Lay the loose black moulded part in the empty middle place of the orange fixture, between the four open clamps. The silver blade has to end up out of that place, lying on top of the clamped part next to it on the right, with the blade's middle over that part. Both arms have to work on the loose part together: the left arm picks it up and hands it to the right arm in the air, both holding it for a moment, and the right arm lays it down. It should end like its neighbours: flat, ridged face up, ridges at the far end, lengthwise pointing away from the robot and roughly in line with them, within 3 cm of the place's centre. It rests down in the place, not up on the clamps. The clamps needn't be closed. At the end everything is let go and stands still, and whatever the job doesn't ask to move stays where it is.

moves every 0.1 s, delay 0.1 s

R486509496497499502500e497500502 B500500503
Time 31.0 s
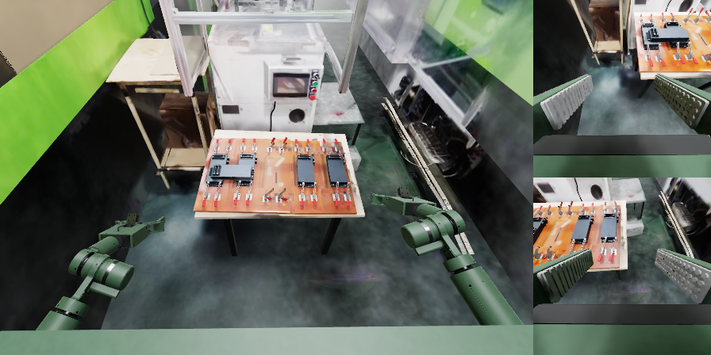C548 R610687393501568573600503496087e614639254 L398698376500567574600501499087e393642235 E500548

R450533483489498506500e488499508
R410555464480497508500e476497515
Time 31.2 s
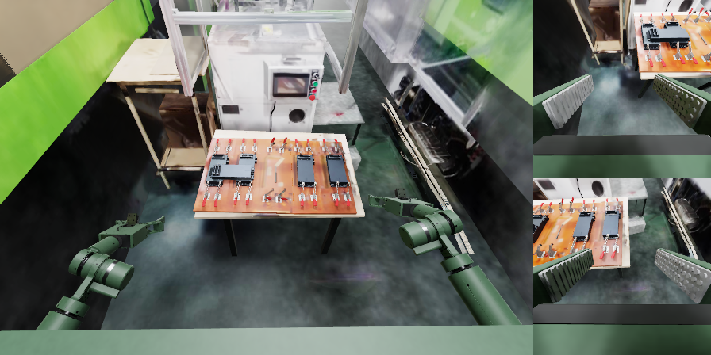C548 R604691390499572569600505496087e613639255 L398698376500567574600501499086e393642235 E500548

R388563443473496507500e467495520
R389558427471496503500e462492523
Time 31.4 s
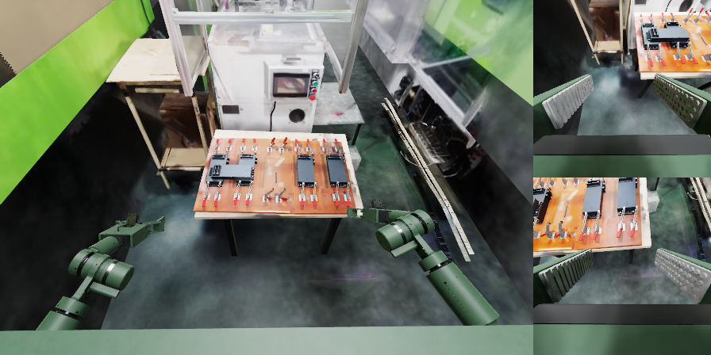C548 R576708376492586550599511497087e605637260 L398698376500567574600501499086e393642235 E500548

R407545420472497498500e462490521
R433531424476498493500e464489518
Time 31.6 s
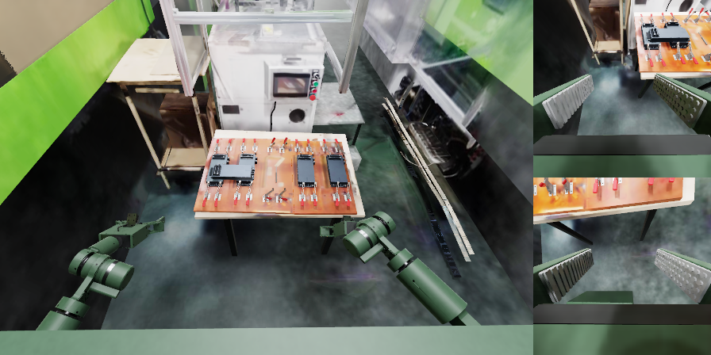C548 R560717363491593535599510497087e599636264 L398698376500567574600501499086e393642235 E500548

R459517441483498491500e472490513
R480506466491499494500e483494507
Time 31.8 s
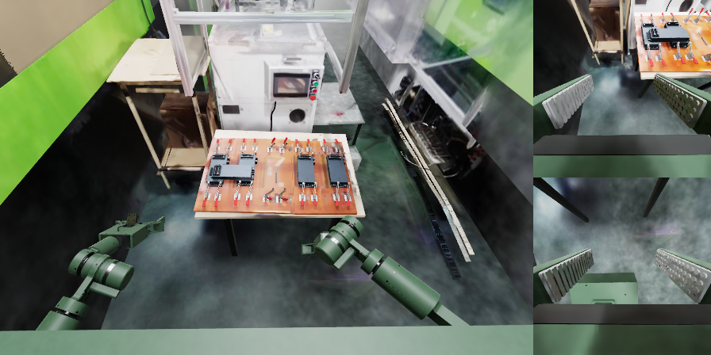C548 R546723344499599516600502497087e591633268 L398697376500567574600501499086e393642235 E500548

R494501488497500498500e494498501
R499501498
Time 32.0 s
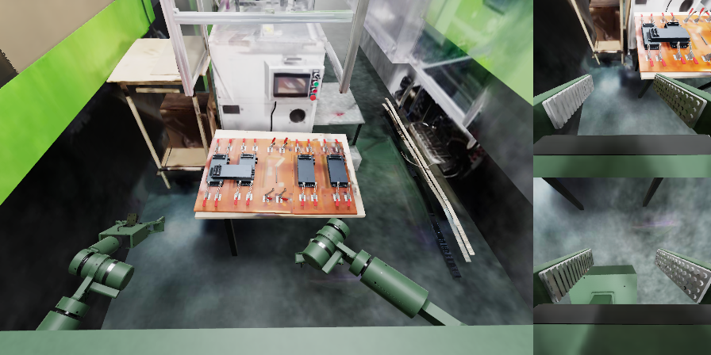C548 R545723342500599514600500497087e589632268 L398697376500567574600501499086e393642235 E500548

hold
hold
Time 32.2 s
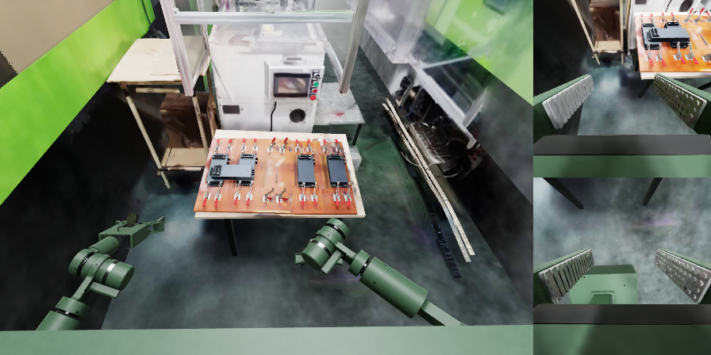C548 R545723341500599514600500497087e588632268 L398697376500567574600501499086e393642235 E500548

hold
B505501499
B510503499
B515504499
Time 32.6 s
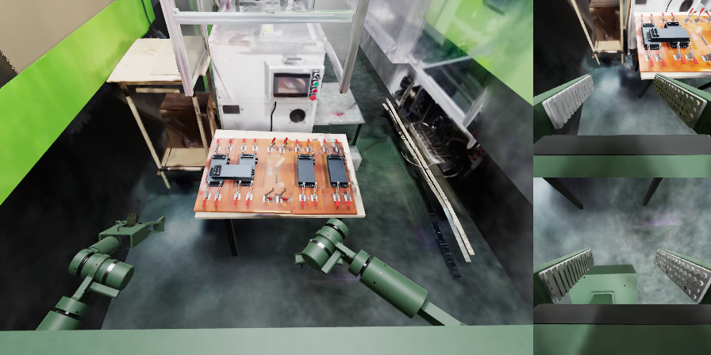C548 R545723341500599514600500497087e588632269 L398697376500567574600501499086e393642235 E500548

B518505500
B518506500
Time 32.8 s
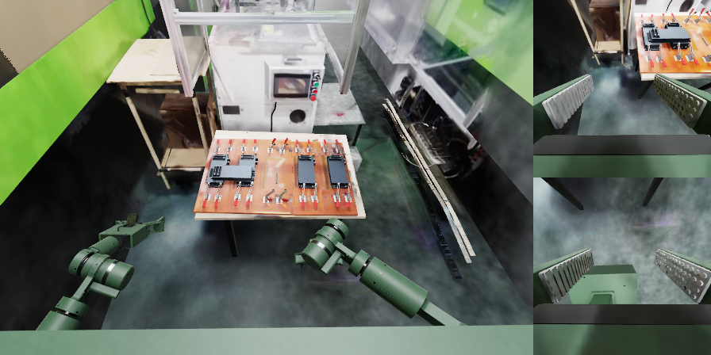C548 R545723341500599514600500497087e588632268 L398697376500567574600501499086e393642235 E500548

B518506500
B518506500
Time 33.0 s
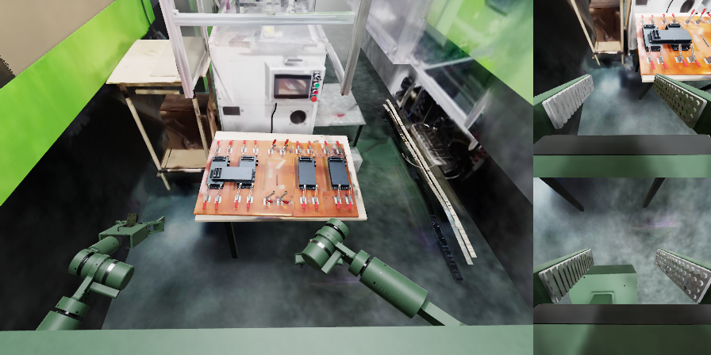C548 R545723341500599514600500497087e588632268 L398697376500567574600501499086e393642235 E500548

B518506499
B519506499
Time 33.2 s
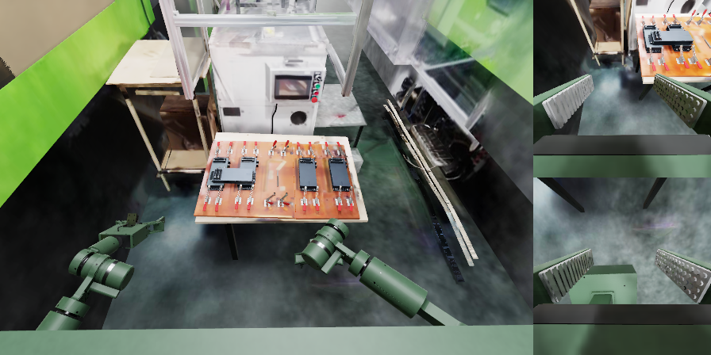C548 R545723341500599514600500497087e588632268 L398697376500567574600501499086e393642235 E500548

B519506500
B519506500
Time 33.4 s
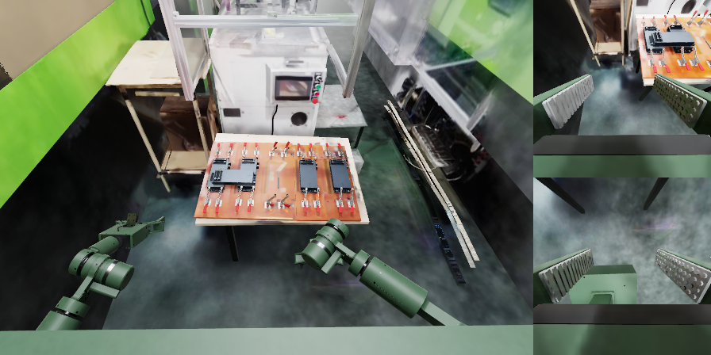C548 R545723341500599514600500497087e588632268 L398697376500567574600501499086e393642235 E500548

B519506500
B519506499
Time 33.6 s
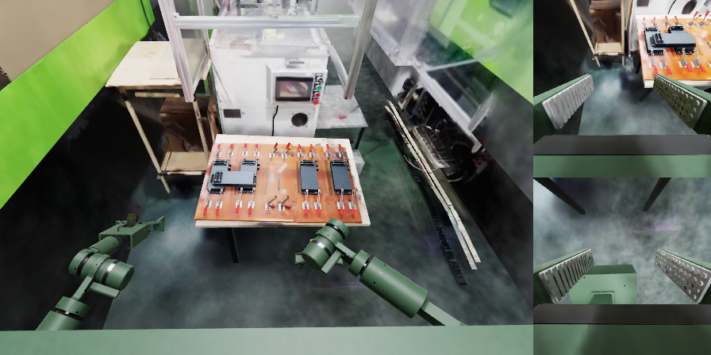C548 R545723341500599514600500497087e588632268 L398697376500567574600501499086e393642235 E500548

B518506499
B518506500
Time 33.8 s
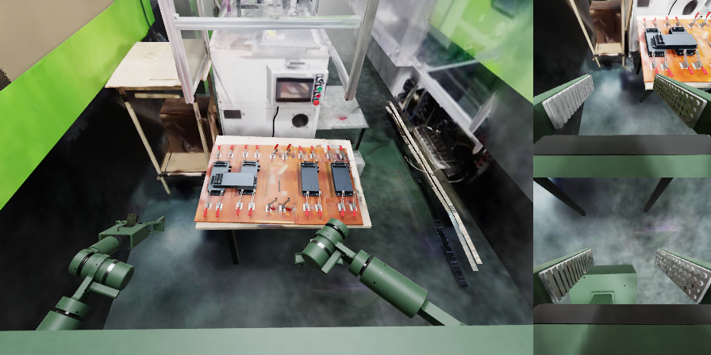C548 R545723341500599514600500497087e588632268 L398697376500567574600501499086e393642235 E500548

B518506500
B519506500
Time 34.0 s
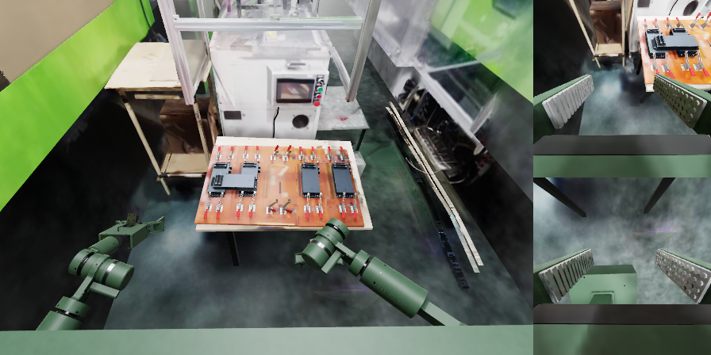C548 R545723341500599514600500497087e588632268 L398697376500567574600501499086e393642235 E500548

B519507499
B519507499
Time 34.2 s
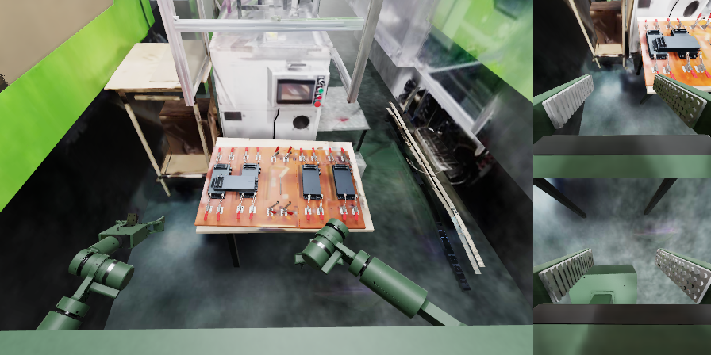C548 R545723341500599514600500497087e588632268 L398697376500567574600501499086e393642235 E500548

B519507499
B518506499
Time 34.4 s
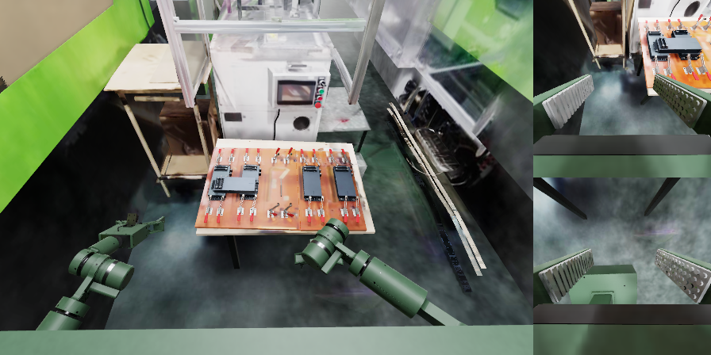C548 R545723341500599514600500497087e588632268 L398697376500567574600501499086e393642235 E500548

B518506500
B518506500
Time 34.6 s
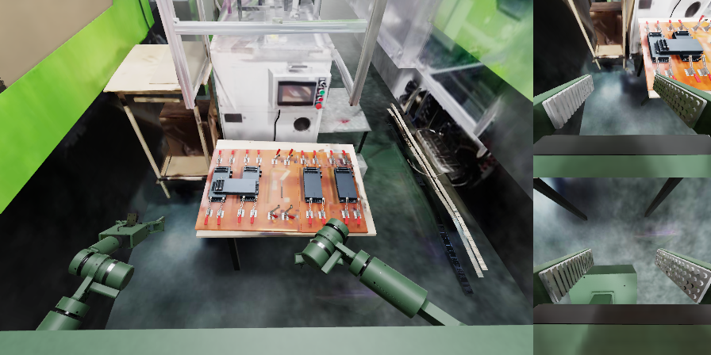C548 R545723341500599514600500497087e588632268 L398697376500567574600501499086e393642235 E500548

B519506499
B519506499
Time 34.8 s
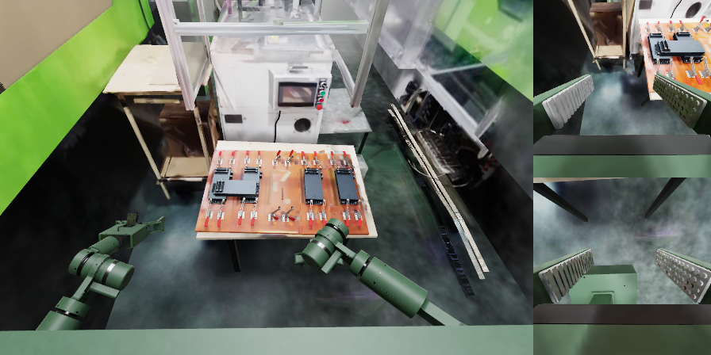C548 R545723341500599514600500497087e588632268 L398697376500567574600501499086e393642235 E500548

B519506500
B519506500
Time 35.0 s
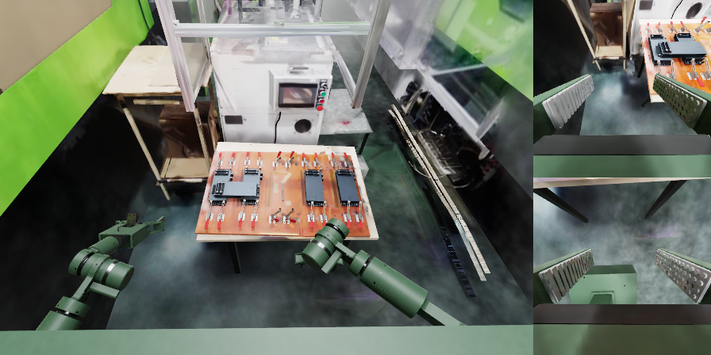C548 R545723341500599514600500497087e588632268 L398697376500567574600501499086e393642235 E500548

B518506499
B518506499
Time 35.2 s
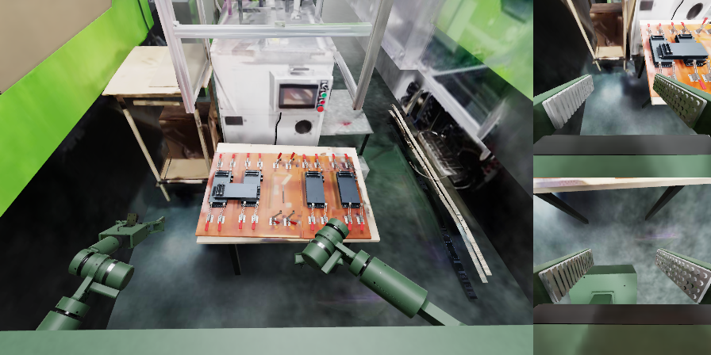C548 R545723341500599514600500497087e588632268 L398697376500567574600501499086e393642235 E500548

B518506499
B519506499
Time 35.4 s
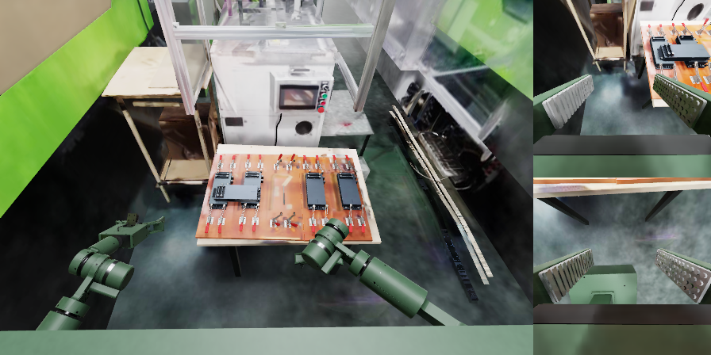C548 R545723341500599514600500497087e588632268 L398697376500567574600501499086e393642235 E500548

B519506499
B519506500
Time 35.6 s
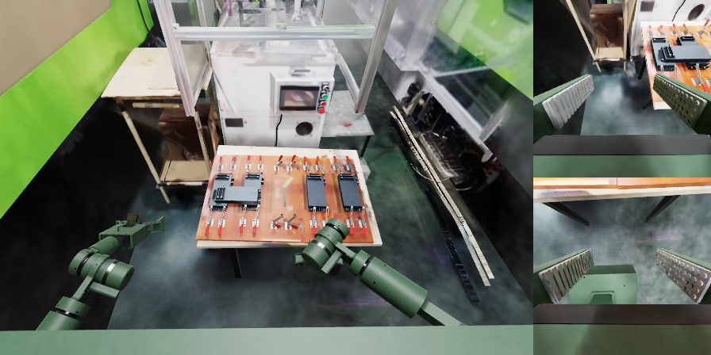C548 R545723341500599514600500497087e588632268 L398697376500567574600501499086e393642235 E500548

B519506500
B518506499
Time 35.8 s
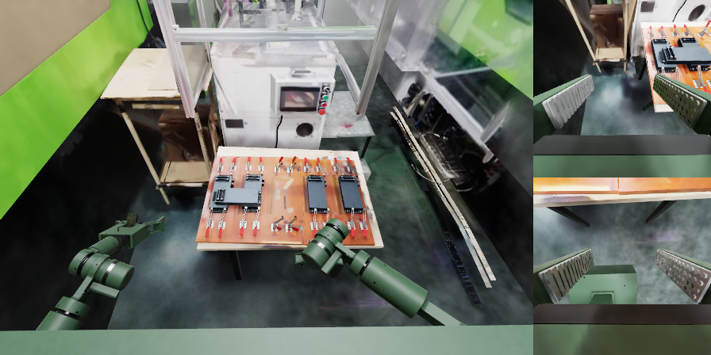C548 R545723341500599514600500497087e588632268 L398697376500567574600501499086e393642235 E500548

B518507499
B518507499
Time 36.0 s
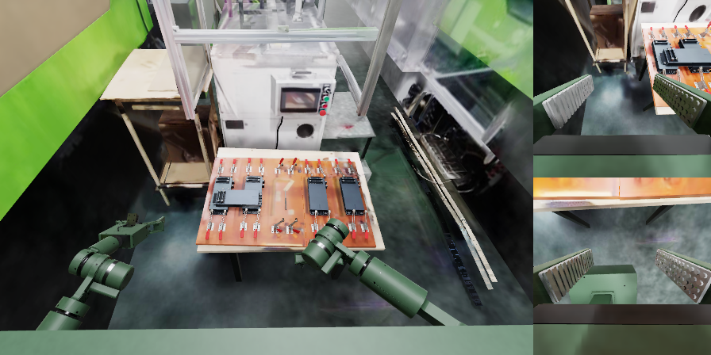C548 R545723341500599514600500497087e588632268 L398697376500567574600501499086e393642235 E500548

B519506499
B519506499
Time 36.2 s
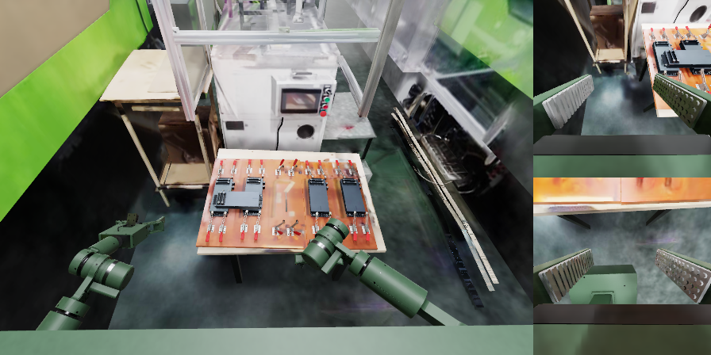C548 R545723341500599514600500497087e588632268 L398697376500567574600501499086e393642235 E500548

B519506500
B519506500
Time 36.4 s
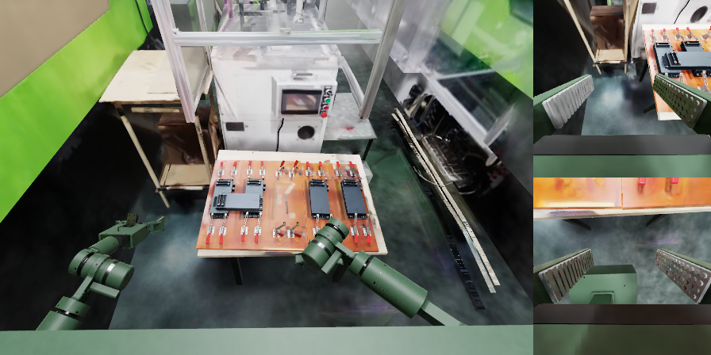C548 R545723341500599514600500497087e588632268 L398697376500567574600501499086e393642235 E500548

B519506499
B518506499
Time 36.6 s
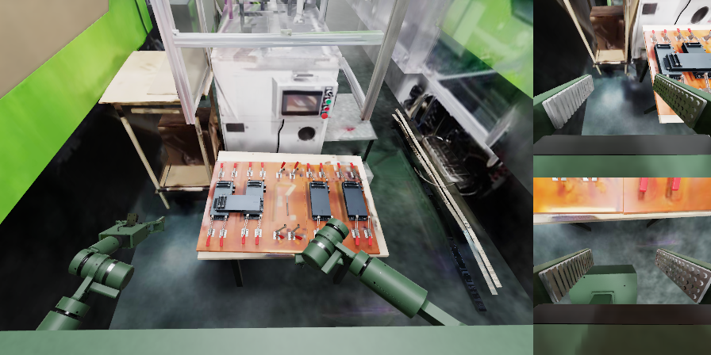C548 R545723341500599514600500497087e588632268 L398697376500567574600501499086e393642235 E500548

B518506499
B518506500
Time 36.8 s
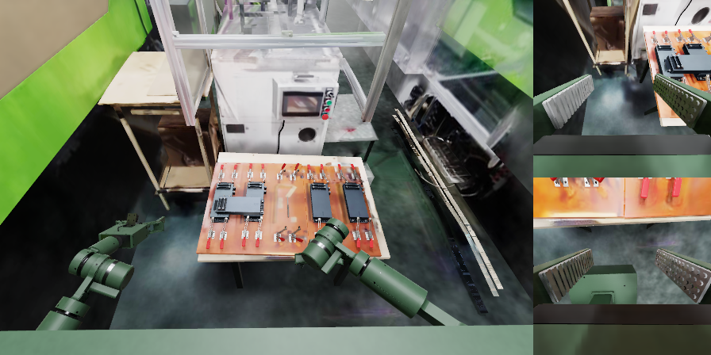C548 R545723341500599514600500497087e588632268 L398697376500567574600501499086e393642235 E500548

B518506500
B519506499
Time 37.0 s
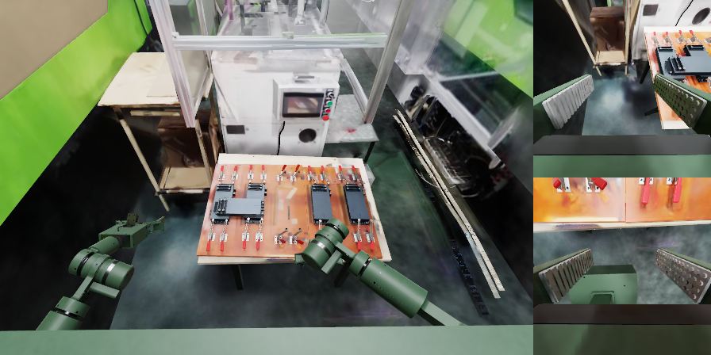C548 R545723341500599514600500497087e588632268 L398697376500567574600501499086e393642235 E500548

B519506499
B519507499
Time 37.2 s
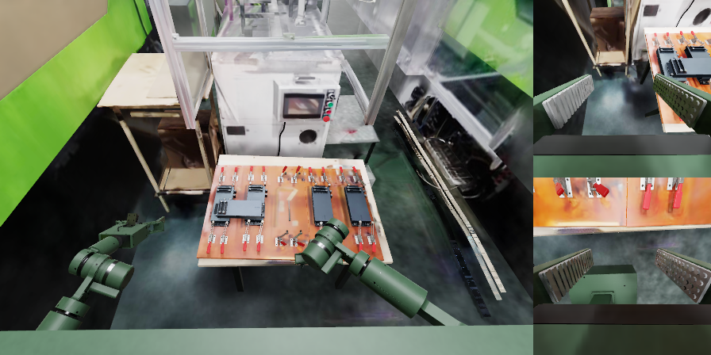C548 R545723341500599514600500497087e588632268 L398697376500567574600501499086e393642235 E500548

B519507499
B519507499
